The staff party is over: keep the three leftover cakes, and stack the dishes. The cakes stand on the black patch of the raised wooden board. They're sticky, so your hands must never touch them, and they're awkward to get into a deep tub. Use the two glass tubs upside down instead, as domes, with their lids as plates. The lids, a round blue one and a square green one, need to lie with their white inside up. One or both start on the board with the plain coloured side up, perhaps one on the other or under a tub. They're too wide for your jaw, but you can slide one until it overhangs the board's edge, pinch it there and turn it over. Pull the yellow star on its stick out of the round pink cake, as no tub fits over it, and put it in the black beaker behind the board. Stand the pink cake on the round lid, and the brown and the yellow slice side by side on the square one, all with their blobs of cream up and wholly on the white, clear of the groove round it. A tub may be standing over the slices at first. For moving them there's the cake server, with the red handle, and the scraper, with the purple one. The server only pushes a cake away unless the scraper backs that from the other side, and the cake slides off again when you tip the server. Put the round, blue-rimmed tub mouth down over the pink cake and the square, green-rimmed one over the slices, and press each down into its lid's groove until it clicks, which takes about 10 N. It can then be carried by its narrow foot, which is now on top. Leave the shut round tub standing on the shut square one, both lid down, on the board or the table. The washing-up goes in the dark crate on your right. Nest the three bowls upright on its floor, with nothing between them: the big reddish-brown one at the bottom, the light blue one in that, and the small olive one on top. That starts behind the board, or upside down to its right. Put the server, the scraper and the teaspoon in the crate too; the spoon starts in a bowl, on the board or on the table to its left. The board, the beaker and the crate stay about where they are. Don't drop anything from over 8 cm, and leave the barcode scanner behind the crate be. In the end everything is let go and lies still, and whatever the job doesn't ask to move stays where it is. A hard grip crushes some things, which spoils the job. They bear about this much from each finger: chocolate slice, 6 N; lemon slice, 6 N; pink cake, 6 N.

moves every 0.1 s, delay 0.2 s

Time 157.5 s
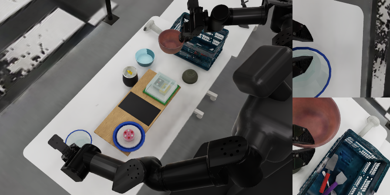C560 R551777504484593534599513508007e645707467 L406821364462581545563487577022e498723313

R530495543 L501501500500500500493
R533500544501501500493 L501501501500500500493
R531502543 L501501500500500500493
R532508543501500500493
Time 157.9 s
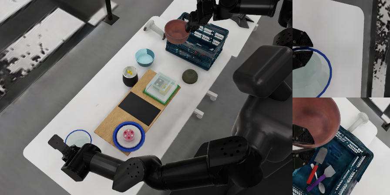C560 R562774520483592535599514509007e650701467 L406821364462581544563488577008e498723314

R535511547
R533512541 L501496500
R527512533 L501491500
R515510520500500500493 L499480501
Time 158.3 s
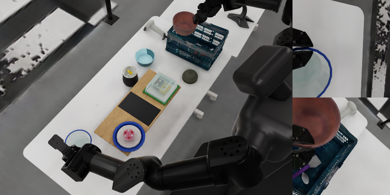C560 R575778537483592536598514510007e652699467 L406821363462582543562488577008e498723311

R511507513 L498471504
R505503505 L498466505
R502502501 L499464505
L498476504
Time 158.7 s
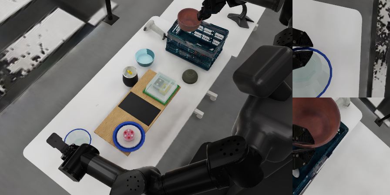C560 R579780543483591537598515510007e650700468 L406812363462582543562488578008e497723303

R501501499 L497489503
R502501499 L499497502
R502501499 L499497502
L498497502
